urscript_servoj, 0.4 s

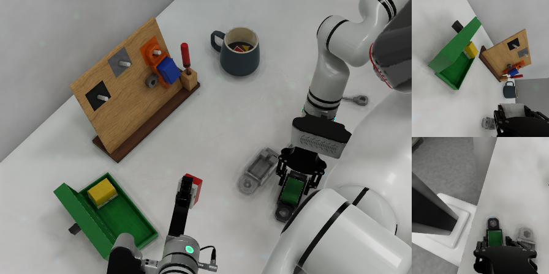R joints 42 100 31 99 58 -61 -213, 157 -13 56, -11 34 -94, 95 32 0, 44. L joints -1 -61 -28 -100 -23 -24 83, 270 181 151, 50 -70 -51, 18 -49 85, 48. Camera -31 463 1079, 33 -37 -87, -75 -66 0
servoj([0.7378, 1.7448, 0.5360, 1.7251, 1.0047, -1.0604, -3.7199]) # right
rq_move(73) # right
servoj([-0.0229, -1.0643, -0.4882, -1.7482, -0.3965, -0.4141, 1.4502]) # left
rq_move(58) # left

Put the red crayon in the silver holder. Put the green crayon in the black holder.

servoj([0.5652, 1.6028, 0.6259, 1.7918, 1.1614, -0.8779, -3.8675]) # right
rq_move(68) # right
servoj([0.0096, -1.1759, -0.4548, -1.5515, -0.3031, -0.7564, 1.2212]) # left
rq_move(108) # left
